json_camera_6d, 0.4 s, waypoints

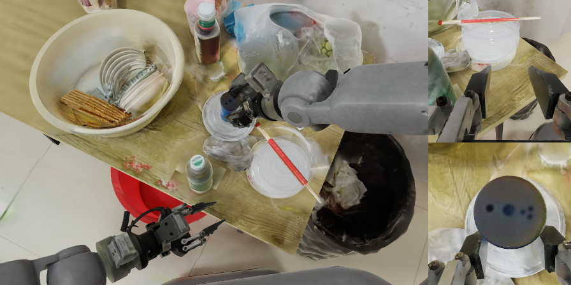R 44 -77 977, -40 1 92, 60 -75 27, 45. L 5 147 823, 80 -28 53, 48 82 -30, 39. Camera 962, 0 -34 -94
{"right": {"position": [0.044, -0.077, 0.977], "rotation": [-0.693, -0.656, -0.299, 0.598, -0.755, 0.269], "gripper": 0.045}, "left": {"position": [0.005, 0.147, 0.823], "rotation": [0.356, -0.493, -0.794, 0.484, 0.824, -0.295], "gripper": 0.039}}

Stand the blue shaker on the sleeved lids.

{"right": {"position": [0.045, -0.076, 0.992], "rotation": [-0.694, -0.656, -0.298, 0.599, -0.755, 0.267], "gripper": 0.000}, "left": {"position": [0.004, 0.147, 0.823], "rotation": [0.356, -0.494, -0.794, 0.484, 0.824, -0.295], "gripper": 0.040}}
